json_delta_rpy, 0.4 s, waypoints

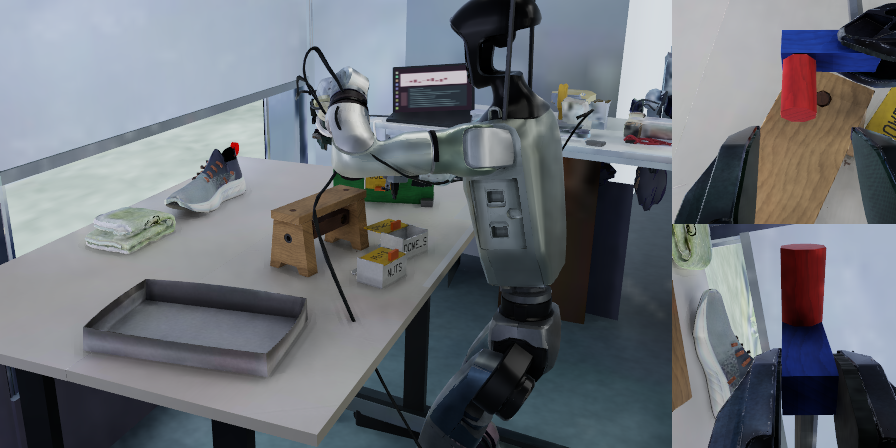R 318 -60 176, 94 33 7, -3 -15 99, 18. L 322 7 212, 30 -66 -69, -94 -31 -12, 33. Camera -339 1240 549, 45 -83 -33, -88 -47 0

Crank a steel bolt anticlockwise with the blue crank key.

{"right": {"position": {"x": -2.0, "y": 8.3, "z": 6.1}, "rotation": {"roll": -3.9, "pitch": -3.5, "yaw": 1.5}, "grip": 0.00}, "left": {"rotation": {"roll": 0.0, "pitch": 0.0, "yaw": -0.1}, "grip": 0.39}}
